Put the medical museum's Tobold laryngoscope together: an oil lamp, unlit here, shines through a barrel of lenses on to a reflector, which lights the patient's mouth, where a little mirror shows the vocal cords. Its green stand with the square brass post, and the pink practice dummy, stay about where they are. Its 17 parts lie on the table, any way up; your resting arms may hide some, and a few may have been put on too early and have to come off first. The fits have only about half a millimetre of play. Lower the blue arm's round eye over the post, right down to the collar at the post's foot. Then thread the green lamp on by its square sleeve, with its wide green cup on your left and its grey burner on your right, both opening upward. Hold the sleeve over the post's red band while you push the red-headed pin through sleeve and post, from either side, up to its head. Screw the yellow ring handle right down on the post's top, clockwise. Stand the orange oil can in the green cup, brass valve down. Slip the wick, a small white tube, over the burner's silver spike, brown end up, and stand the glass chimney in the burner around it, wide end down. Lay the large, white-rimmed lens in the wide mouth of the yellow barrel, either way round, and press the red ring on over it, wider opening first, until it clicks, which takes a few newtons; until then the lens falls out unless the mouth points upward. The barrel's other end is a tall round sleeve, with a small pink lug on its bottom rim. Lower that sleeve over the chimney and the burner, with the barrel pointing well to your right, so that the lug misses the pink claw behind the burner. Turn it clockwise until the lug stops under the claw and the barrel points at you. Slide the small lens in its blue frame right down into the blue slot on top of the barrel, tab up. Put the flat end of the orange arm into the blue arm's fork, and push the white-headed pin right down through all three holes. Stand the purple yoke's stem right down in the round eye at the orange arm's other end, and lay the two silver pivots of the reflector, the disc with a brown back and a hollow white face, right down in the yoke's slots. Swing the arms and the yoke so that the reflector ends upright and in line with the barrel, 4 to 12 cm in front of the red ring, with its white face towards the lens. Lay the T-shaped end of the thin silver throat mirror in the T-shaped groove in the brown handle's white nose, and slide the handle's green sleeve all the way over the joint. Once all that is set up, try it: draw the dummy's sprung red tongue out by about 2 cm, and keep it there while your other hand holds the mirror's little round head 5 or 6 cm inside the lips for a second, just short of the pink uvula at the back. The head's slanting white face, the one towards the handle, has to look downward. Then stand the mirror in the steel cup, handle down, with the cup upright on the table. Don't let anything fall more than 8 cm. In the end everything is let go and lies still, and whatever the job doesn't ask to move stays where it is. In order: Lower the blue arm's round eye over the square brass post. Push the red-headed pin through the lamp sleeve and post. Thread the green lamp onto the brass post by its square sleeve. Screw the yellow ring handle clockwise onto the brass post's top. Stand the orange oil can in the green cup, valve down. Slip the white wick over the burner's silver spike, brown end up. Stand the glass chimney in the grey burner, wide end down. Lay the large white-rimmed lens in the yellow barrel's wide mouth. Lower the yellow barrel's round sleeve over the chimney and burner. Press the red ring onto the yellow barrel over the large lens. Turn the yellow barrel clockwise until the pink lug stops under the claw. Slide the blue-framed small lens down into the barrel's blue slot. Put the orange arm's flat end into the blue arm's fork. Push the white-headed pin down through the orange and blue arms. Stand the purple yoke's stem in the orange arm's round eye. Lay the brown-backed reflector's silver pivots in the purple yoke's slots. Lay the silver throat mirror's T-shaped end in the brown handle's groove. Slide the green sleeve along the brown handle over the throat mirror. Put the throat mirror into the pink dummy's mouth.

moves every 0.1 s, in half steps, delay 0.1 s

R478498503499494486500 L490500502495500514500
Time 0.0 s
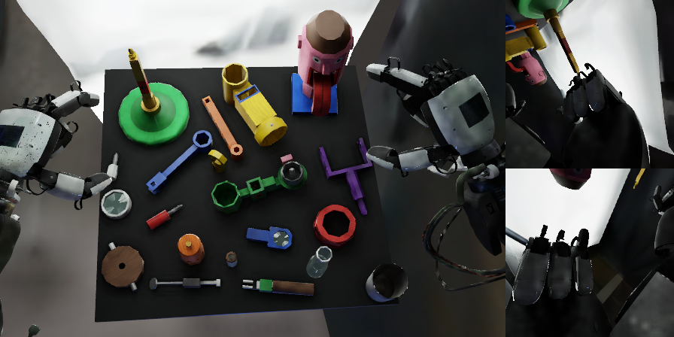C568 R544662336402519507508568427094 L442674331582549531487462592097

R460496510497490472500 L476496509489500531500
R454490510498488466500 L462488508488500535500
R465488514502492464500 L450482508490498535500
R473494513504492464500 L436486509490496537500
R473498513502492466500 L432488509490496537500
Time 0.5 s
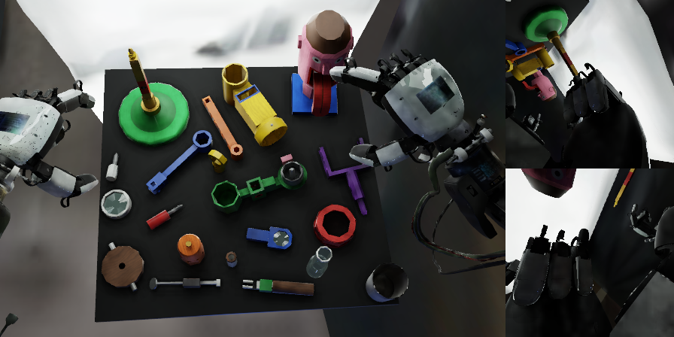C568 R534663337410543498531562428094 L437675331567570523498471596097

R471506515502494466500 L434490509490498537500
R467508518504494466500 L440492507488500535500
R461514520502494466500 L448492506490500535500
R453518522502492464500 L456492504490502535500
R439520525502492464500 L466492504487502533500
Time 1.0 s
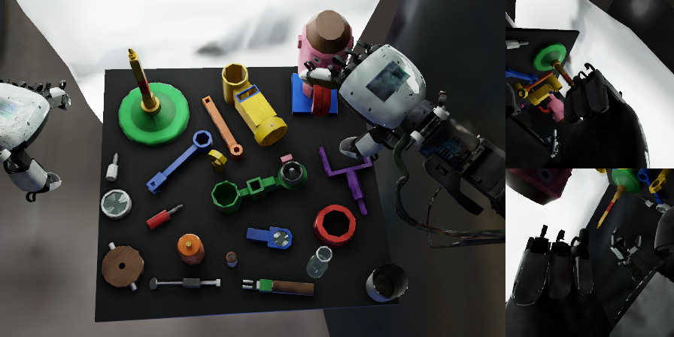C568 R527667340428569494553549431094 L426675331541590513508482598097

R429520525504492464500 L464494506490504535500
R419518520503494468500 L464494508489502531500
R413516516505494470500 L470496507489502525500
R426510509503496478500 L476496509493502518500
R424510501503496480500 L474498511491500518500
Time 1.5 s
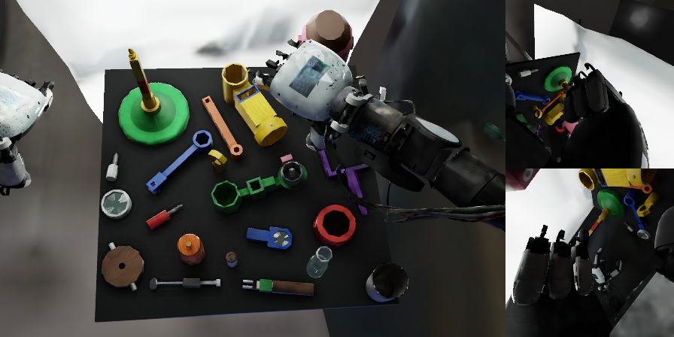C568 R514673344450586492568534435094 L417674331517599503515494599097

R422512498503498476500 L468500511489500523500
R424512495503498478500 L471498513491502522500
R416516492507500476500 L469500515489502523500
R415520490511502471500 L463500518487502525500
R434514493513498475500 L473500515489502519500
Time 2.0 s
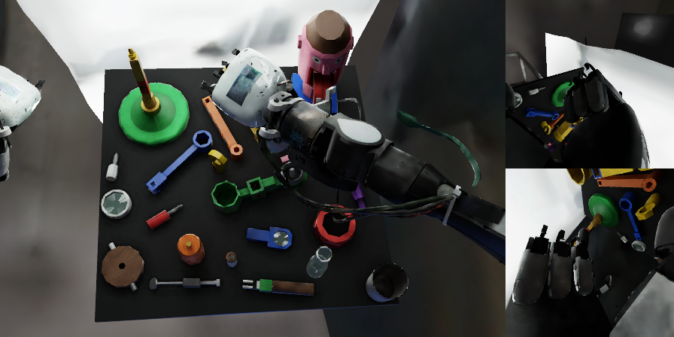C568 R499677343467594493572521434094 L410674333497600495516506599097

R432520491511500475500 L490498510496500506500
R436534493513504469500 L500498506
R430546493515506467500 L498498504
R419550490513502467500 L496498504
R437534489507500480500 L498500504
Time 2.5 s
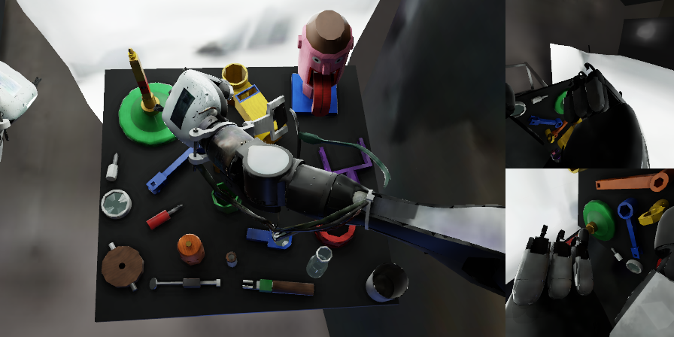C568 R485685343495600507574508433094 L406674334489599490516512598097

R439532485507500486500 L498500504
R448532490511502483500
R452534490509502482500
R455526486505500488500
R465522490504500492500
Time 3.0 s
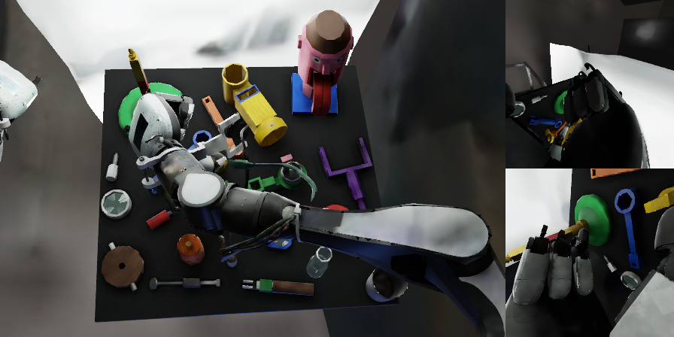C568 R474693341510598514574502432094 L406674335489599490516511598097

R478522495504500494500
R486522497504502494500
R490518498504502496500
R488514499502502496500
R490512498
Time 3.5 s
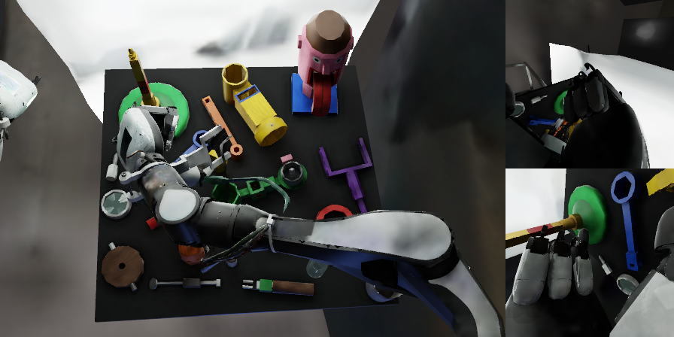C568 R471698340515597517574501432094 L406674335489599490516511598097

R492514498502502498500
R492514500504500496500
R494510500
R496504500
hold
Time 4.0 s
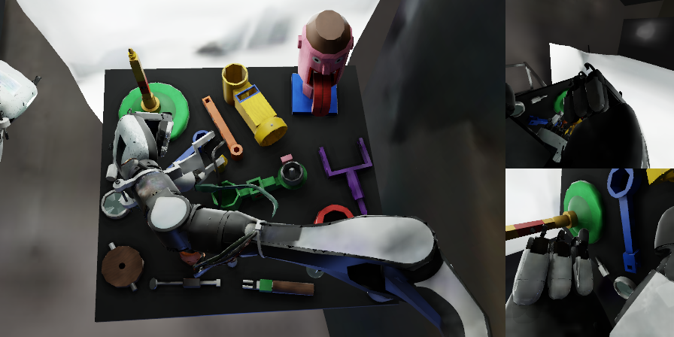C568 R469701339517597519574500432094 L406674335489599490516511598097

R502498504
R504498504
R502498504
hold
hold
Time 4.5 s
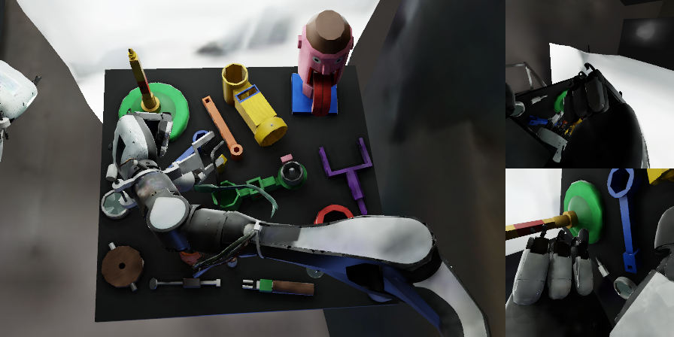C568 R469701340518597519573500432094 L406674335489599490516511598097

hold
hold
R498506498500500502478
R498514494500502502478
R498518492500502500466
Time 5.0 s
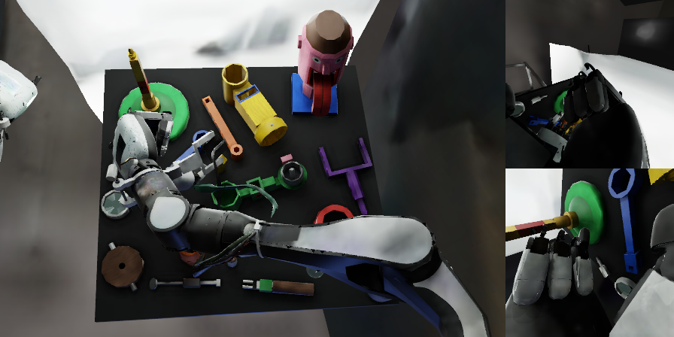C568 R468701340517597519573501432084 L406674335489599490516511598097

R498522490498500498475
R496524490498500500466
R496524492498500500476
R498526496500498500477
R500526498500498500487
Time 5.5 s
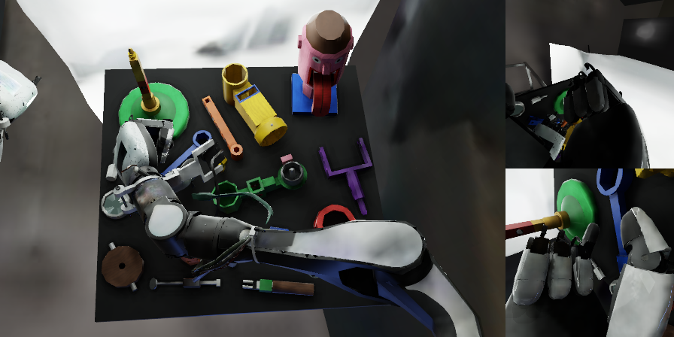C568 R468706338517597518572500431036 L406674335489599490516511598097

R502524500500500498493
R502516500
R500514500
R500514500
R502518500
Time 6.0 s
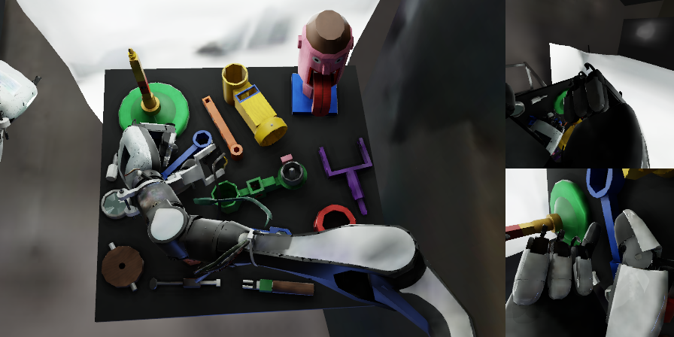C568 R468710339517597518572500431027 L406674335489599490516511598097

R502518500
R502512500
R500506498
R500504498500498500475
R500504498498498500475
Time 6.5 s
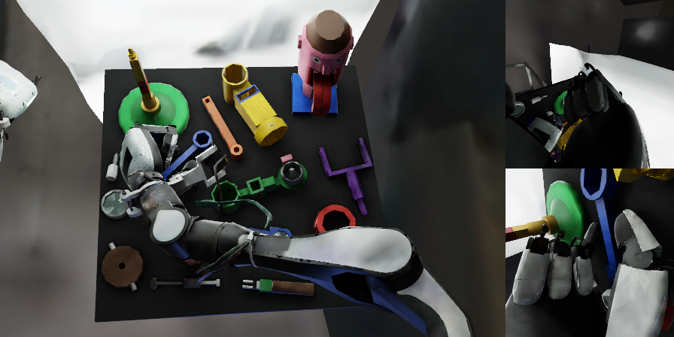C568 R469712339517597519572500431021 L406674335489599490516511598097

R500504498498500500487
R500502500500500500493
R500502500500500500493
R502502500500500500493
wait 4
L502496508503510514500
L503492514507520526500
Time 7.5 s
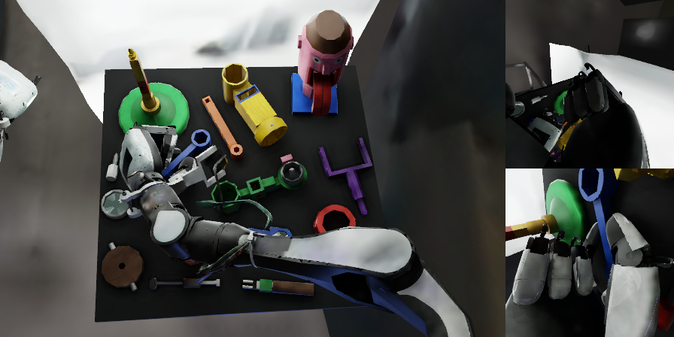C568 R469712339517597519573500431010 L406674335489599490516511598097

L507490520511524530500
L513490519511524528500
L511488520511524530500
L511486520511524530500
R500470500 L511486520511522528500
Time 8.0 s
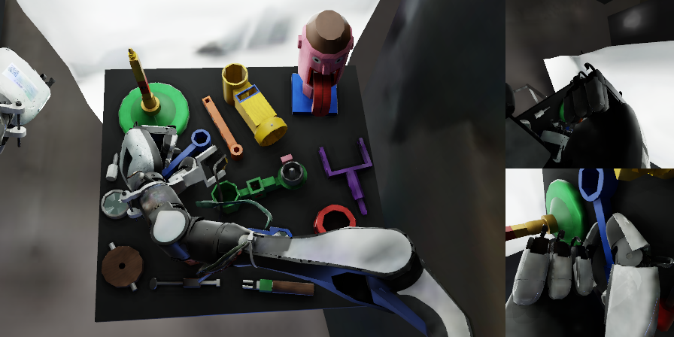C568 R469712339517597519573500431010 L406671340463593504532509594097

R502440502 L511488520511522526500
R500442506 L509492514507516520500
R495428520507490512493 L507492512507514518500
R491422522509480516493 L507488516509518522500
R501432524509484514493 L507490514507514518500
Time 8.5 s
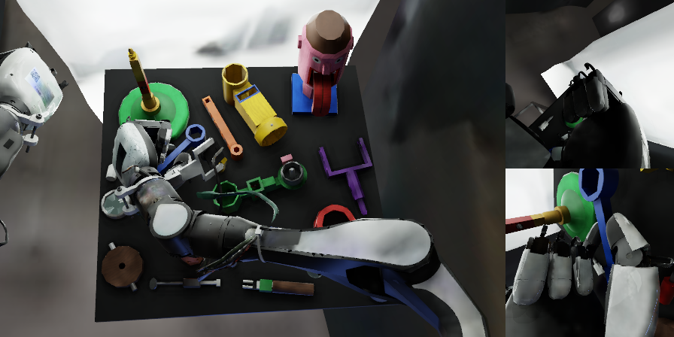C568 R467703338513597518576502436010 L407668344447583518545509589097

R503426526511480514493 L507490516509516520500
R503420520513474515493 L505486520511520526500
R513418517515468513493 L505486522511522530500
R523420517516468509493 L503486522511522530500
R535426524514468507493 L501488520511524530500
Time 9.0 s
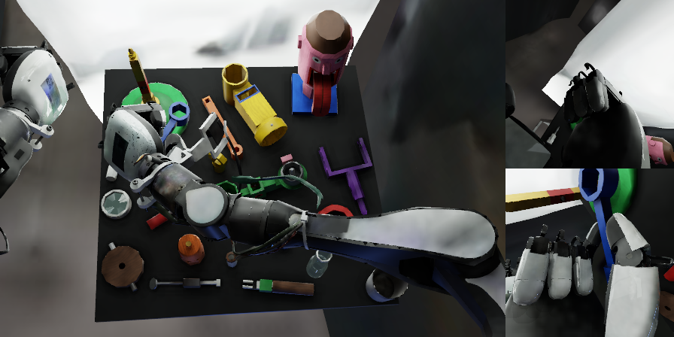C568 R464689339497597525587515454010 L408665348436570532555512583097

R542428532514468505493 L499488516511524528500
R536418534510472504493 L499490512509520526500
R526410533506476502493 L498492510507516522500
R511410524500480506493 L494492508507514520500
R497414520498482502493 L496494508505514520500
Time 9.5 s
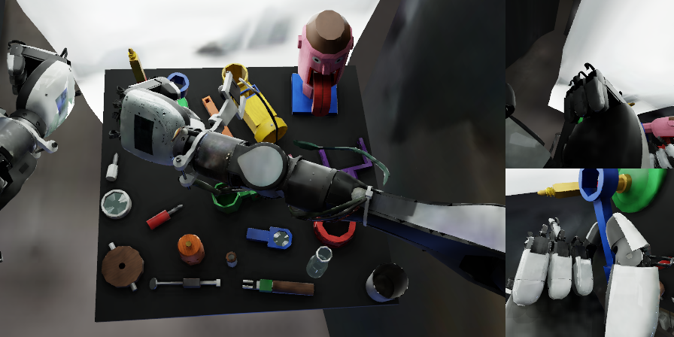C568 R468672342483595526596522482010 L410663353431549552568520571097

R485414519502480492493 L496492506505514522500
R479408523511478485493 L496494506505514520500
R455420532513482481493 L500494508505516520500
R436444535509486478493 L498494508505518522500
R433462527509488478493 L498494506505514520500
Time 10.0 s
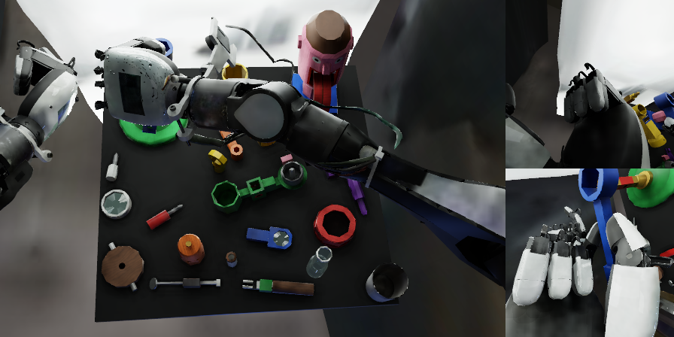C568 R466658346486597521599516494010 L410661354431536563572528564097

R433488513507490482493 L500492510505516524500
R436510511509492484493 L505490512507520528500
R454510502506494490493 L505488516509524530500
R474504495502496496493 L505488520509524530500
R488494499 L505488524511522530500
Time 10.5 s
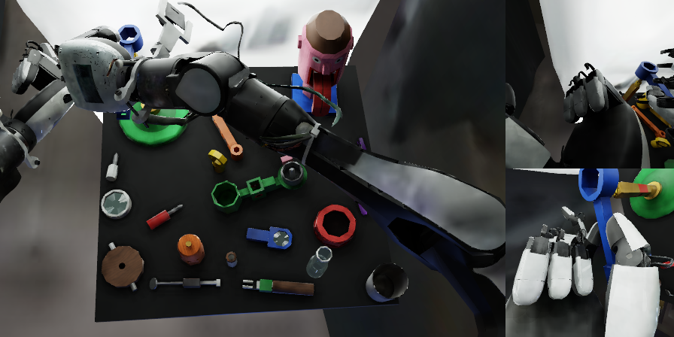C568 R455658351501597525600499500010 L411658357438514577574541553097

R494488502 L507486526513522529500
R498488504 L507490530511520526500
R498490504 L507488532513522525500
R498490504 L510486534515522527500
R498492502 L508488534513520525500
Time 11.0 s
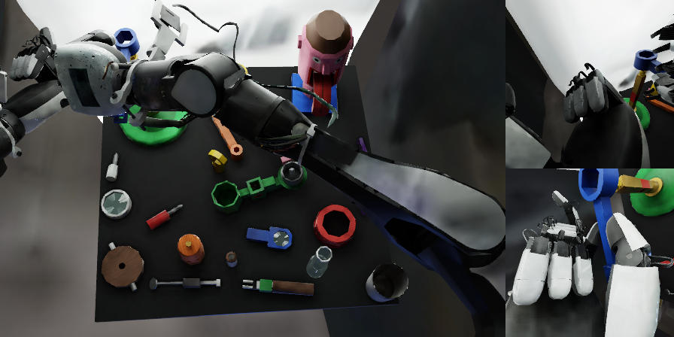C568 R454658351501597525600499501010 L413654364453490588571554544097

R498494500 L507494522507512516500
L509496520507512514500
L509494520509514516500
L511496520509514514500
L505498514506508510500
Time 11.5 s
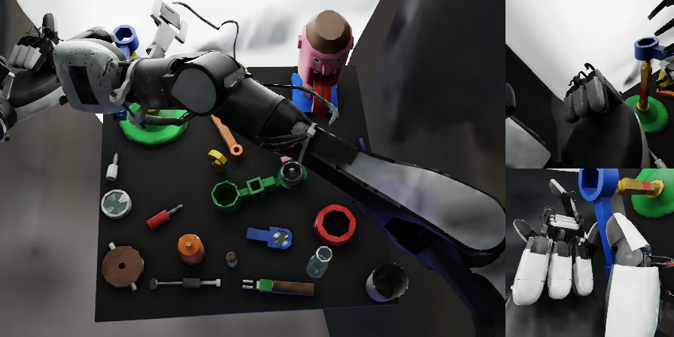C568 R454658351501597526600499500010 L414652369466477591568561540097

L505500512505508512500
L509500514507512514500
L509498514507514516500
L507500514505510512500
L506500508504506508500
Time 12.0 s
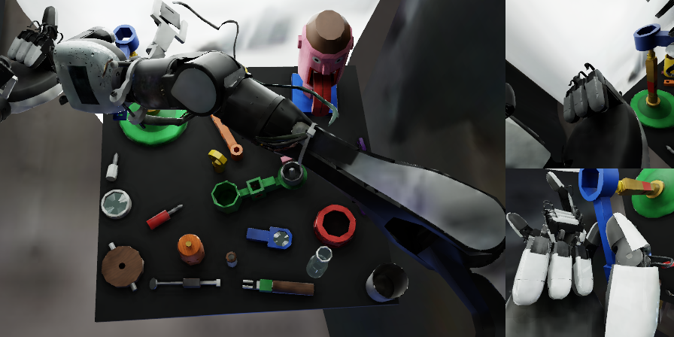C568 R454658351501597526600499500010 L415651372479468592564567538097

L504500504
hold
hold
hold
R504512498502500502493
R506524496
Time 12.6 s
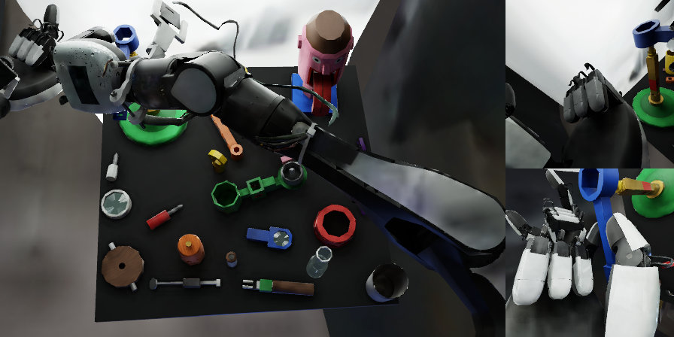C568 R454658351501597526600499500010 L416651373481466592563568538097

R506524494
R510528498498502500493
R506524502
R506524504
R504520502
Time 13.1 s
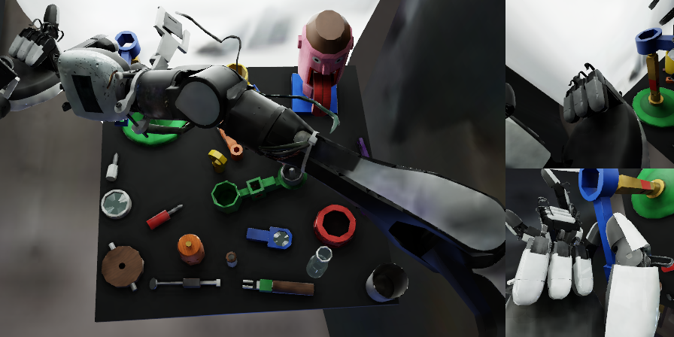C568 R454661350499596528600501500010 L416651373481466592563568538097

R504520500
R502518498
R502520500
R500522498
R500518498
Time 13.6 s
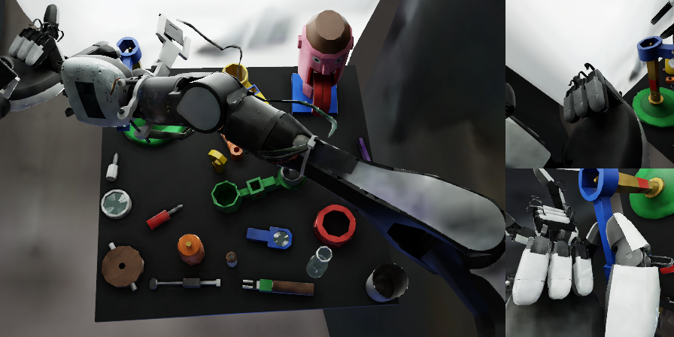C568 R454664350499596528600501500010 L416651373481466592563568538097

R502512498
R504512498
R504510498
R502510498
R502512498
R502510498
R502508498
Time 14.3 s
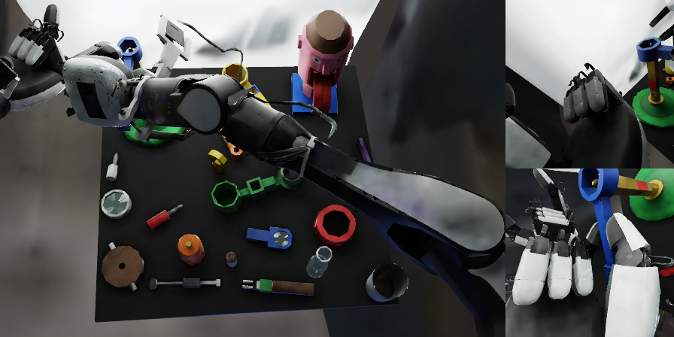C568 R454665351498596528600502500010 L416651373481466592563568538097

R502506498
R502506498
R502506498
R502506498
R500506498
R500506498
R500504498
R502504498
R502504500
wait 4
R500526500
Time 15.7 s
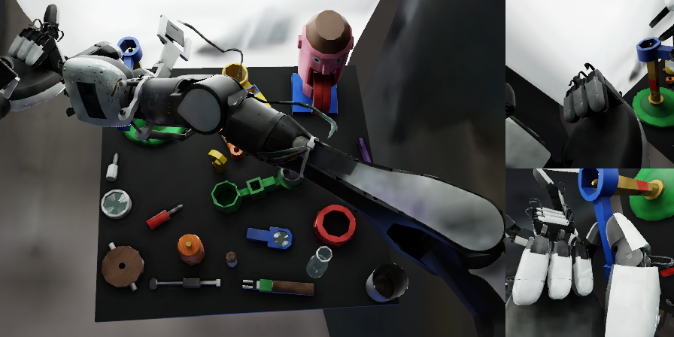C568 R454665351498596528600502500010 L416651373481466592563568538097

R500550498
R502568498
R506580498
R506584496492502498493
R508582494490502498493
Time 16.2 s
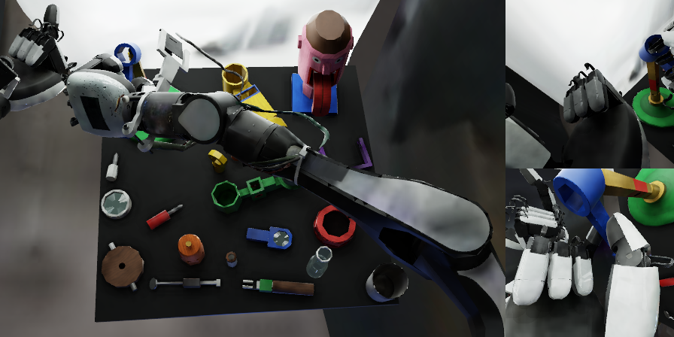C568 R452672352496595532600503501010 L416651373481466592563568538097

R512576493490504496494
R516586489490504492494
R517596485490502490494
R521604483488500491494
R523610481487500489494
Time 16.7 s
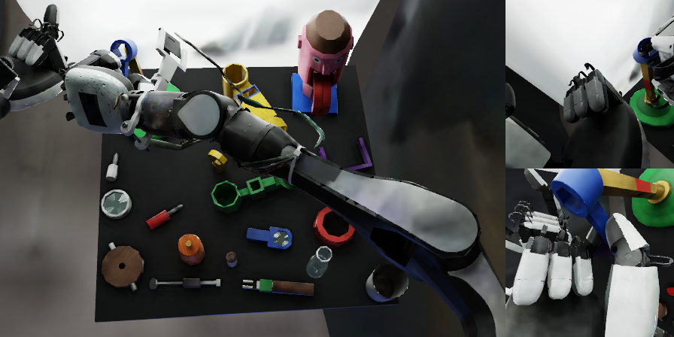C568 R450672354493594535600507500009 L416651373481466592563568538097

R525612475483502489494
R527616473483502489494
R529622473483500487494
R531626473481502487494
R531630471479502487494
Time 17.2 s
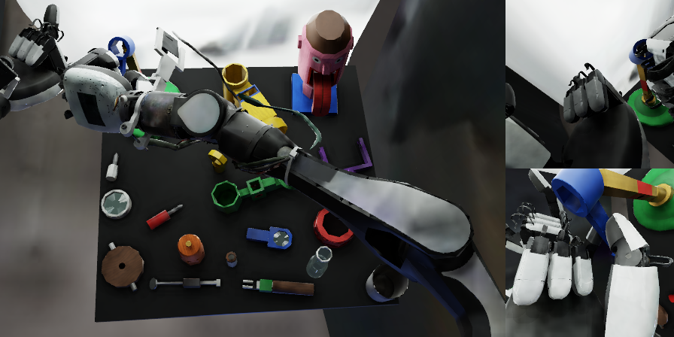C568 R449672355492592537600508501009 L416651373481466592563568538097

R500500500500500500494
R500500500500500500494
R498502490
R496500492
R496500492
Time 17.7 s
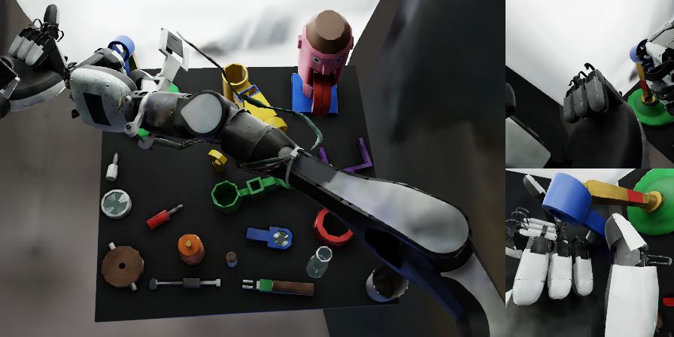C568 R451674357494592539600506500009 L416651373481466592563568538097

R496500490
R494500490
R494490490
R494482490
R496470492
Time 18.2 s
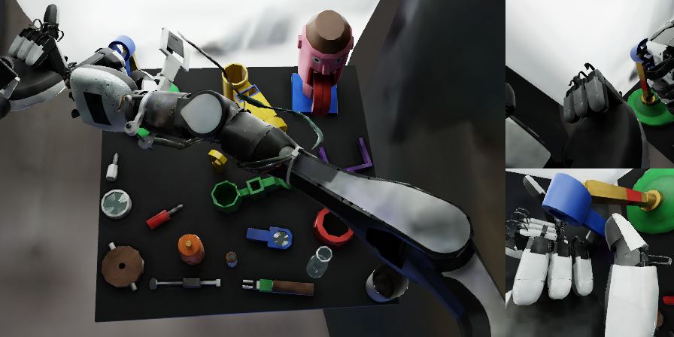C568 R451674356495593537600506499009 L416651373481466592563568538097

R494458494
R492446498504496500494
R490436502508496502494
R493440512512498501494
R497448518512502503494
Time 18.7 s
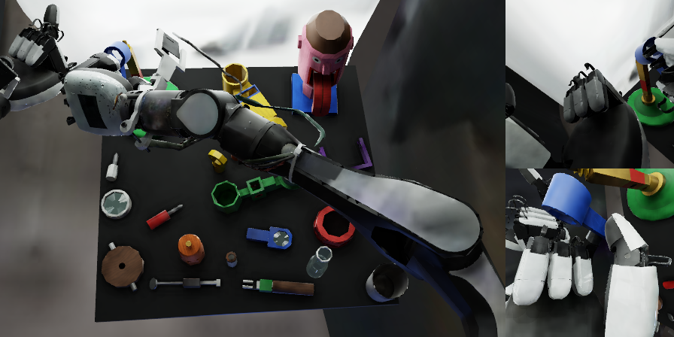C568 R450671352495595532600504503009 L416651373481466592563568538097

R499460518510502504494
R499466516510502504494
R499466516508502504494
R499466516508502504494
R499472512508502504494
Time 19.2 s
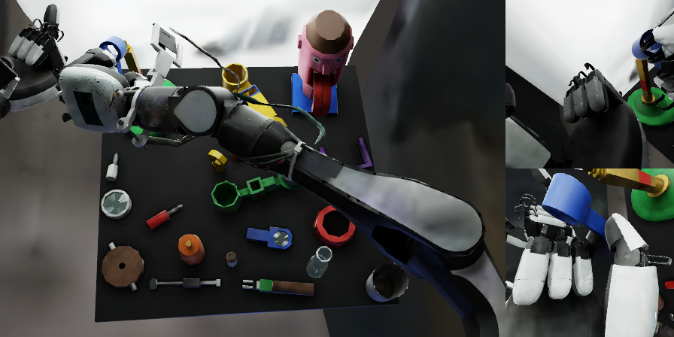C568 R450669353494594533600505503009 L416651373481466592563568538097

R500482508
R502494504
hold
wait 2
R517508477490502502494
R534520454480504507494
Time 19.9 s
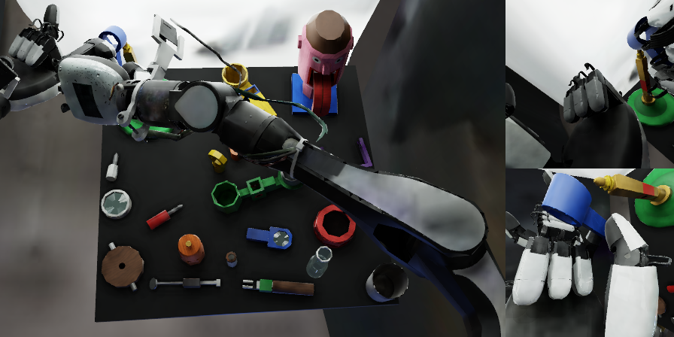C568 R451666354493594535600507501009 L416651373481466592563568538097

R546522452480504507494
R550534458480510509494
R550546458482514511494
R546548462484514511494
R536558462482518509494
